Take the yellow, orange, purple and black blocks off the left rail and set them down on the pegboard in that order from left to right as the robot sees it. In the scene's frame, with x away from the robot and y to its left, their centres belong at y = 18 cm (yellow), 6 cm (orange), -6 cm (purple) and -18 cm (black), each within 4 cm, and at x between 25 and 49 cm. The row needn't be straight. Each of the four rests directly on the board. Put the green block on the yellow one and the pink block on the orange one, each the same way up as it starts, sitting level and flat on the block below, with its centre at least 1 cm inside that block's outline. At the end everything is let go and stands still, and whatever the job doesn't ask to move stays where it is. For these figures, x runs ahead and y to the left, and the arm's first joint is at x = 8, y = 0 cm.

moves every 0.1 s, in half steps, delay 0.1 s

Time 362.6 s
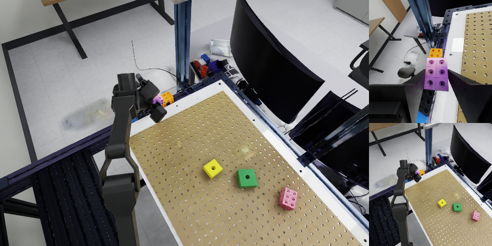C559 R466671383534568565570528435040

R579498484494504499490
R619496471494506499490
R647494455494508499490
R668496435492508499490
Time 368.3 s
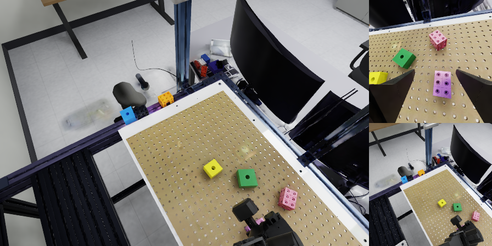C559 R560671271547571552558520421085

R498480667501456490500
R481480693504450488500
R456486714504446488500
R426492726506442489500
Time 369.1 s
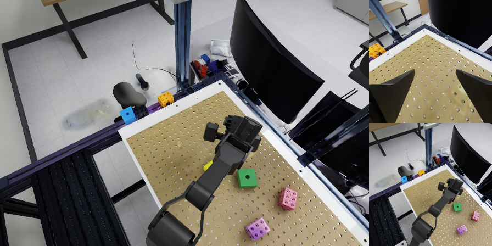C559 R536669350507562578598510483085

R306518658509448491500
R306520628509454493500
R320516600509460495500
R346516571507466495500
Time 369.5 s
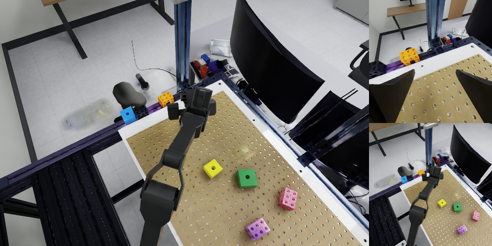C559 R498673380482558580598505518085

R385512548504476497500
R430508525502486498500
R475504509
R496500501
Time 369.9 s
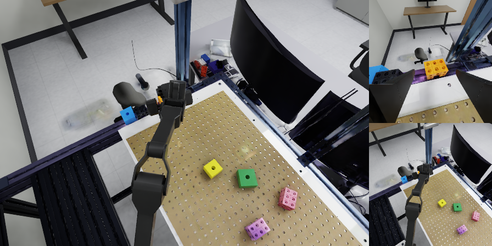C559 R478676388471556578594502533085

hold
hold
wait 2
R499510506
R496516514
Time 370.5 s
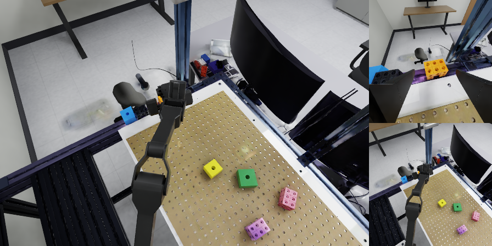C559 R478676388471556578594502533085

R494522515498502500500
R494522515
R496522516
R496522516
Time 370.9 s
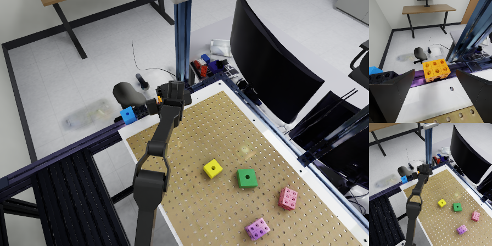C559 R477680391472557578595502532085

R494524515
R496520516
R496512512
R497512510
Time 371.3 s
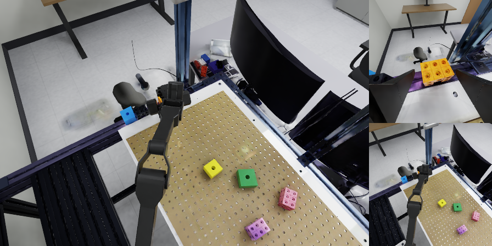C559 R477685394472557578595502532085

R495514509
R497510508
R497508506
R497508506
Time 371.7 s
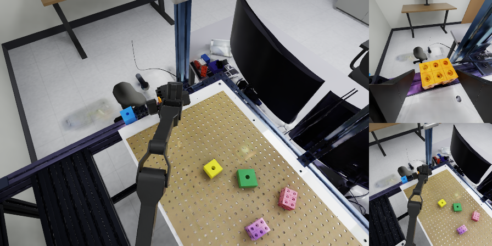C559 R476687396472557578595502532085

R499504504498502500460
R500500502498502500460
R500498500500500500460
R500500500500500500460
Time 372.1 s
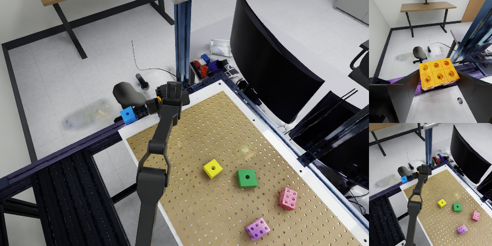C559 R476687396473557577595502532063

R498502500500500500460
R498498500500500500460
R500492498
R502480498
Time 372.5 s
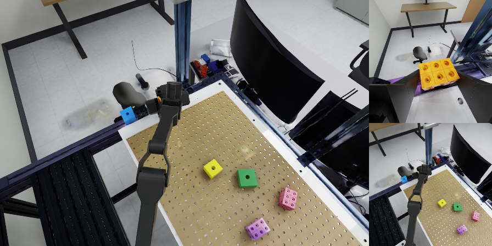C559 R476687396473557577595502532062

R503476494
R503476492
R506480489
R508482487
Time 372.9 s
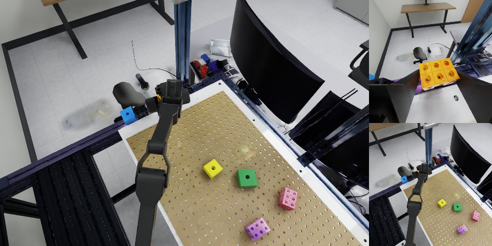C559 R476683395473557577595502531062

R505488491
R501496496
hold
hold
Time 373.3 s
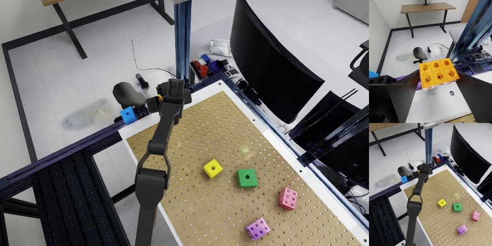C559 R478681394473558577595502531062

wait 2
R504498499
R515496494500506500490
R536490487498512500490
R555488479498520500490
R569484469496526499490
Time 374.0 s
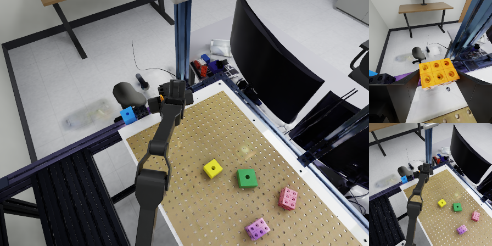C559 R481680392477558578596502527062

R580484456496530499490
R590482443496534501490
R598482430496538501490
R602482416496542501490
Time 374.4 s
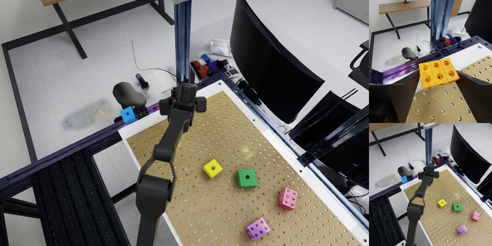C559 R498676382494560580600502506062

R601482402496546499490
R599488388496548501490
R593490377498548502490
R586492366498550500490
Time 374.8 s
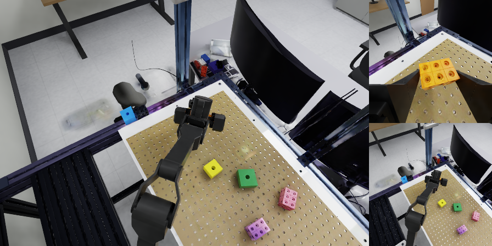C559 R518672362519562576597502474062

R577498357498550500490
R565500353500550500490
R556506352502548500490
R543508352502546498490
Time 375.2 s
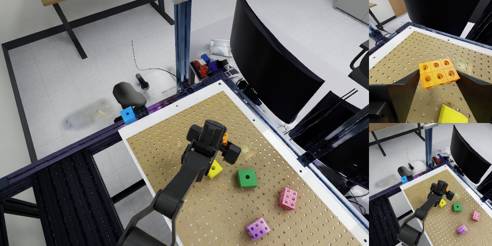C559 R532671334544563564582501443062

R533512355500544498490
R522514364500540498490
R514516377502538498490
R508516390502532498490
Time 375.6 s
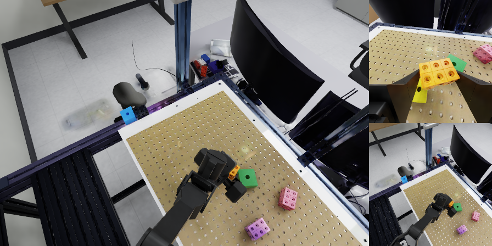C559 R538673306562561549562500422062

R504516404502528498490
R500512423502522498490
R497510443500516498490
R498506467500510498490
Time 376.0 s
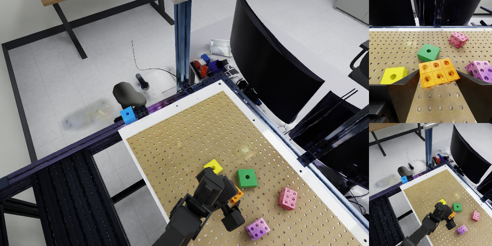C559 R538675289571559538547500412062

R500502488
hold
hold
hold
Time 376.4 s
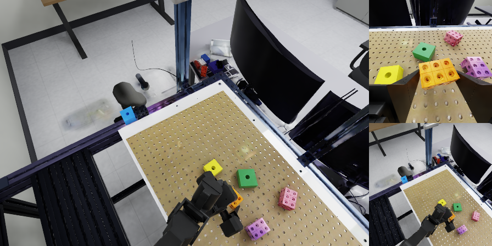C559 R538676286573559536544500410062

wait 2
R502510500
R502520500502500500490
R500526498
R498526500
R498526500
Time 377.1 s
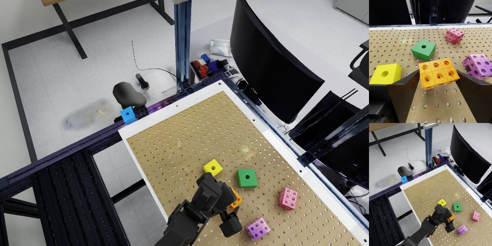C559 R538679286573558536544501410062

R500526500502498500490
R500520500
R500516500
R500512502
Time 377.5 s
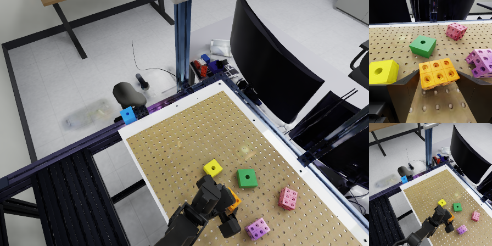C559 R538683286572558538545502411062

R500510500
R500506500
hold
R500500500498500500525
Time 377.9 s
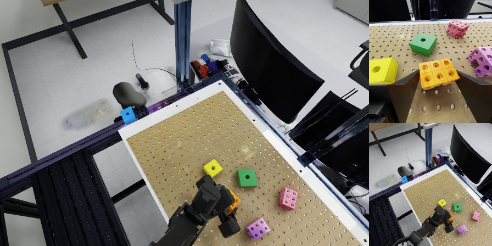C559 R538685286572558538545502411062

R500500500498500500525
R500494500500500500524
R500488500
R500482500
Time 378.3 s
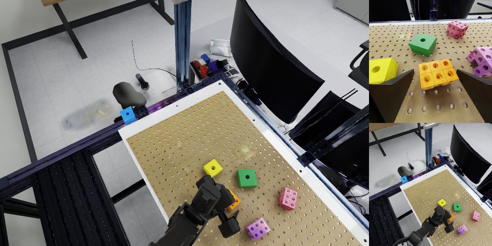C559 R538684286573558537545502410087

R500478500
R500474500
R500472502
R498476500
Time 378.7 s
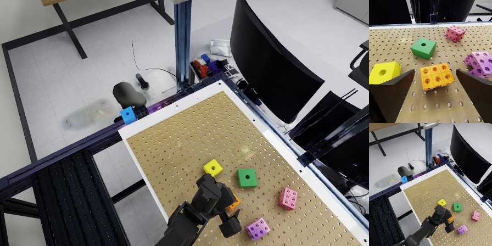C559 R538680286573558537545502410086

R500474500
R500474500
R500472500
R500484502
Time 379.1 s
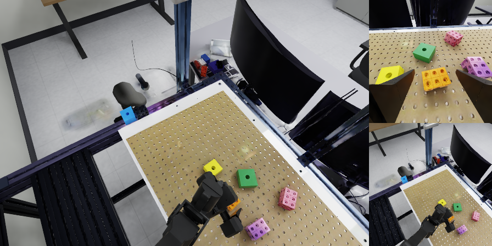C559 R538675286573558537545502410086

R500496502
hold
hold
R499498504
R498496518500498502500
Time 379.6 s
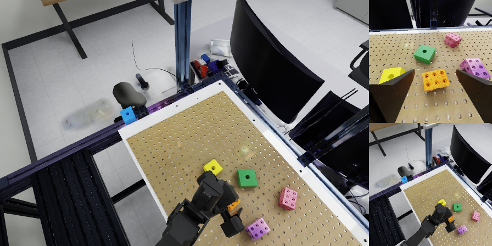C559 R538673286573558537545502411086

R497494538501496504500
R495490558503496506500
R490486575505494509500
R482484590505492509500
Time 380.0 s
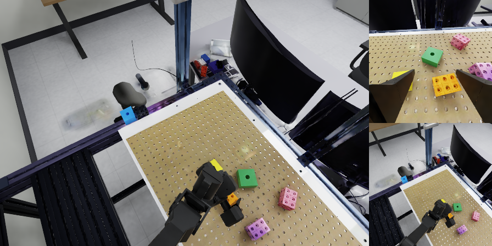C559 R537672295570559540547504412086

R474484606505490511500
R463484616504490513500
R450484625504490513500
R437488631504490513500
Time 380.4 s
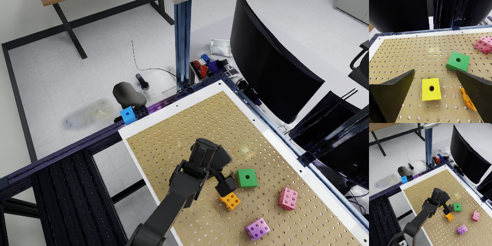C559 R531669317562563546552511415086

R422490631504490515500
R409494629502490514500
R395496626502488514500
R382500618502488514500
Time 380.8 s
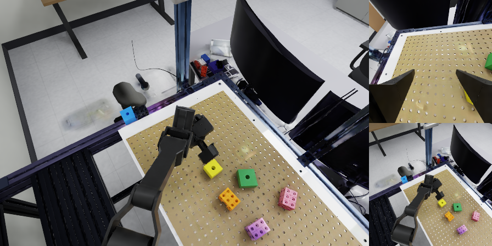C559 R515667343552568552557518420086

R373504607500490512500
R367508594500490512500
R363514579498490512500
R367514563498490512500
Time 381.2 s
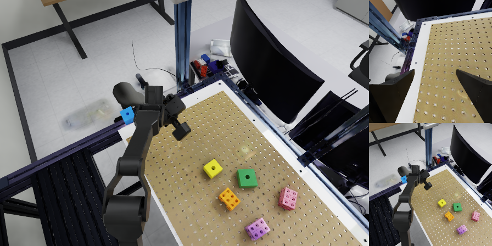C559 R489669364542571556561523424086

R371514550499492510500
R378514539499494508500
R389514528499494506500
R405516518499494506500
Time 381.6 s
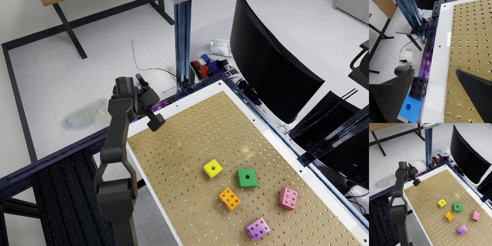C559 R463672373535574557564526427086

R424512510499496506500
R445510505
R467506502500498502500
R488502500
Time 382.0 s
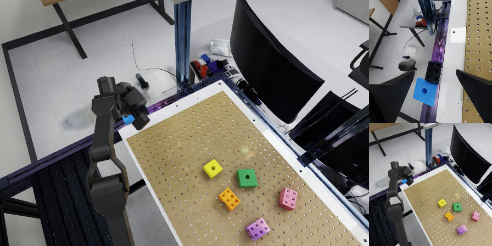C559 R449674375531575558565528429086

hold
hold
hold
hold
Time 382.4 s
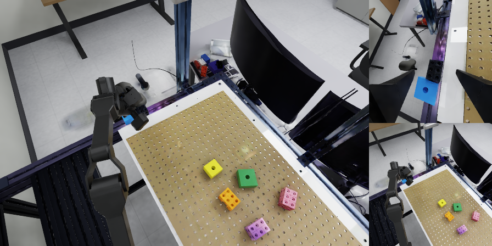C559 R449674375531576558565528429086

R499510506498496498494
R497520510497494494494
R498528512497492494492
R500526512497494494500
R500524512499494496494
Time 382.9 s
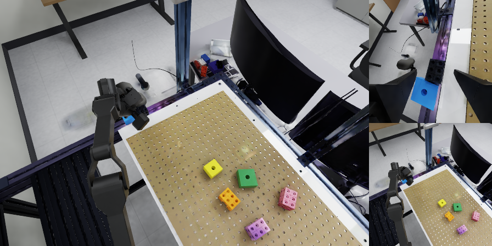C559 R448678377531576558568525431073

R501526510
R501526508498498498500
R501524508
R501518508
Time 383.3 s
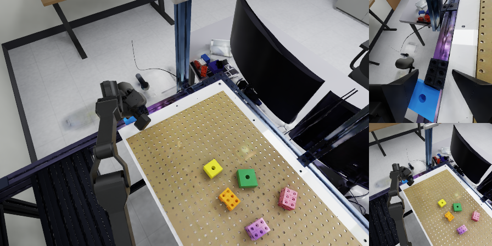C559 R448683378530576558570523433069

R501512506
R502504502500500500460
R502500500502500500460
R504500501500500500460
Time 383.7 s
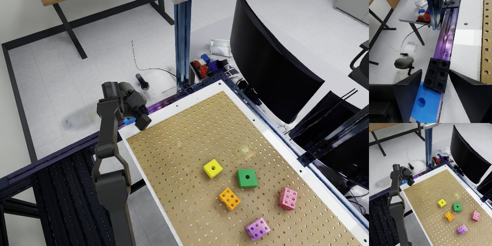C559 R449685379531576558571523433047

R502500498500500500463
R502500500500500500464
R500500500500500500464
R504488501500500498464
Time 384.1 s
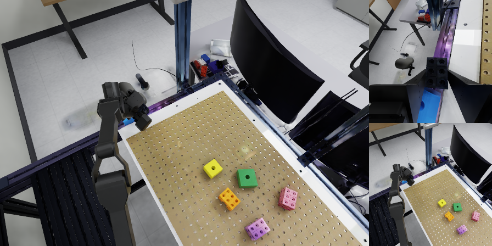C559 R449685379530575558571523433037

R506478501
R510472497
R511470493
R511474489
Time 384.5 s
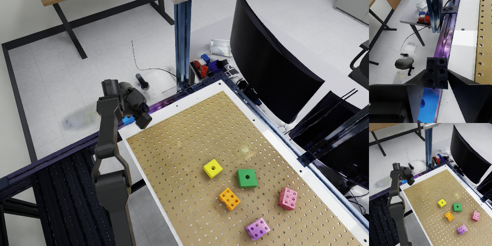C559 R450681379531575558571523433037

R512478487
R512476487
R512476487
R507484491
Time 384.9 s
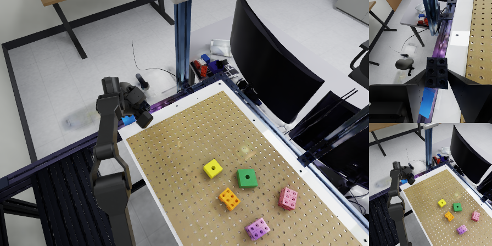C559 R452676377531575558571523433037

R501496496
hold
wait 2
R508500501
R528500500498500500490
